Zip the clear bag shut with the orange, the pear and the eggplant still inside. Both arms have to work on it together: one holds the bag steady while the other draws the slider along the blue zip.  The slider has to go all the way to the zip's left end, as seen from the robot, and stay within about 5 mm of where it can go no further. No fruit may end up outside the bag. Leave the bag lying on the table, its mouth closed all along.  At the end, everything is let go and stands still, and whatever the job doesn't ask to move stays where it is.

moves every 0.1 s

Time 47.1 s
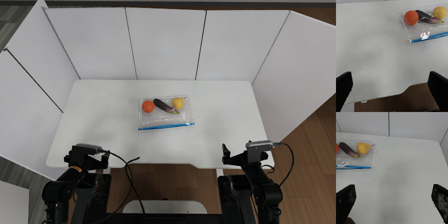C558 R567676321496548588600496507100 L425682322513560579599500483100

R493501507495498502500 L503499513495501497500
R487503515491497504500 L507499526490503494500
R484503520489496505500 L514499536488503493500
R484499522490496505500 L519497540489502493500
R485497523492496505500 L523497540490502494500
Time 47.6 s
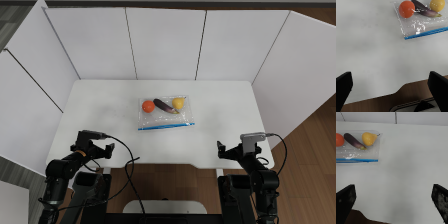C558 R562679326490561579599503511100 L429685332520572566597491480100

R487497523492496506500 L529498537491502494500
R488498524492496506500 L533500534492500495500
R488499525492496506500 L533501534493498496500
R492497518496498504500 L522499524497498497500
R492498518496498505500 L525500521497498497500
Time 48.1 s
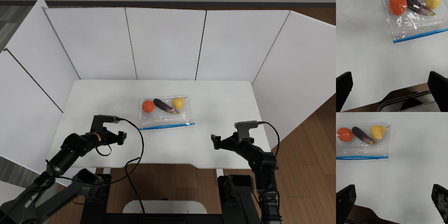C558 R557681333480569569598514515100 L440687343524580555597484480100

R493500521495499505500 L531503521496499498500
R493502525493497505500 L537505525495498497500
R495499519496498504500 L527501519498498497500
R495500519496497504500 L528503518498498497500
R494502521495497505500 L533506518497498498500
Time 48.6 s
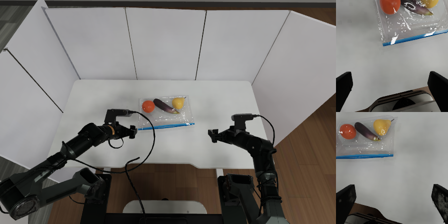C558 R555683339474574561596521516100 L450690349524583550597482483100

R493505525493496507500 L540508520497498498500
R495502519496497505500 L529504515
R495503519496497505460 L529507514498499498460
R494505521495497505460 L534508515498499498460
R494508525493496507464 L541511516497498498460
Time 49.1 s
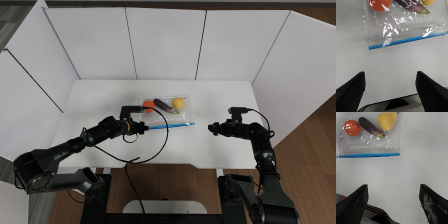C558 R552687347464578550593532517061 L464697355523587544597481487060

R496505519496497505483 L530507512499498498462
R496506519496497505494 L530508511499498497475
R495510520495496506500 L533511512499498498491
R494512524494495508500 L540515513498498498500
R496508517496497506500 L530509510
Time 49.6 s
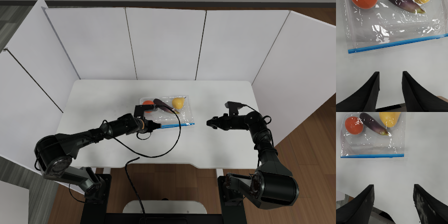C558 R551693355455579541589542517050 L476703359522588541598481491029

R495509517495496506500 L530510509500499498500
R495511519495496507500 L534513510500498498500
R494516523493495508500 L540517511499498497500
R495510516495496506500 L530511509500499497500
R495511516495496507500 L530512508500499497500
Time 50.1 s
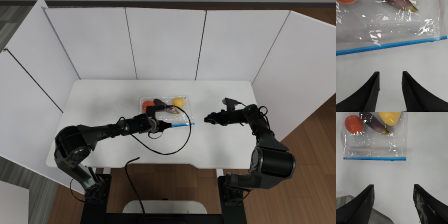C558 R550699362448579533585550516050 L487709361521589540598480494029

R494515517495496509500 L534515508500498498500
R493520520494495510500 L540519509500498498500
R495513515496496507500 L529513506
R495513515496496508500 L529513506500498497500
R494517517495496509500 L533516507500498497500
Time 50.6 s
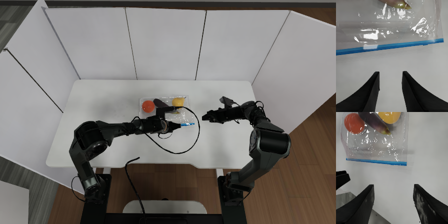C558 R548707369438575523579560515050 L499717364521590539598479497029

R493523520494495511500 L539521508500498497500
R494515514496496508500 L529514505
R494515514497496509500 L528515504501498497500
R493519515496496510500 L532517505501498497500
R492523517496496511500 L536521506501498497500
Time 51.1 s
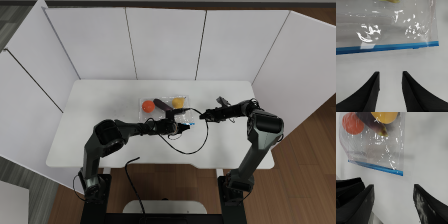C558 R546717375429569515571570512050 L510726366521589540597477501029

R494517512497497508500 L528516504
R495513510498497508500 L524513502500499497500
R495511508499497507500 L521511502500499497500
R495510508499497507500 L521511502501499497500
R495509506499498506500 L519509501
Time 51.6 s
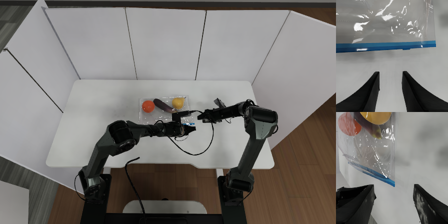C558 R545725379424564510565576510050 L518733367521589540597476503029

R496506505499498506500 L516507501501499498500
R496504504500498505500 L514505501
R497503504500498505500 L512504501
R497502504500498505500 L511504500
R497502504500498505500 L511504500
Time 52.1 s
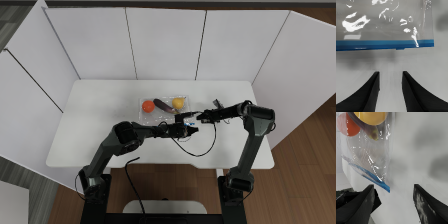C558 R544728380421561508562578509050 L521736367521589540597475504029

R497502504500498504500 L511504500501500498500
R498500503501499504500 L509502500
R498498502501499503500 L507500500
R498496501501499503500 L506498500
R498496500 L506498500
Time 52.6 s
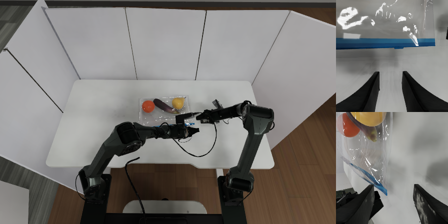C558 R544730381420560508560579509050 L522738367521589540597475505029

R498496500 L506498500
R498496500 L505498500
R499497501 L503499500
R500498501
hold
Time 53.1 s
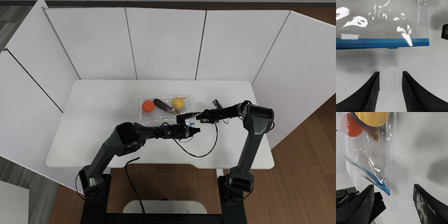C558 R543729381419558507558581510050 L524737367523588541596473504029

hold
hold
hold
R491502497500499500486
R484504495499498499486
R481506493499498499492
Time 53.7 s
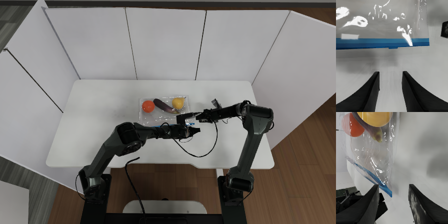C558 R541728381418557507558581511037 L524737367523588541596473504029

R481508492
R485508493
R488508495499500498500
R492507496
R494508497498499498500
